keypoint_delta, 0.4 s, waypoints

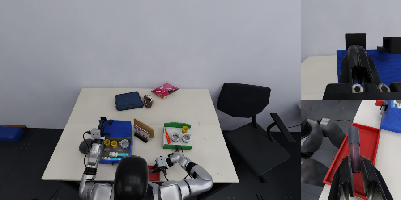R 31 948 273, -82 51 -25, -31 -3 95, 15. L -279 781 500, 7 -28 96, 100 -1 -7, 0. Camera 1008, 1 75 66, 100 -1 0

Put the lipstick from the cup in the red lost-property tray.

R502544496490494519501496492 L500500500
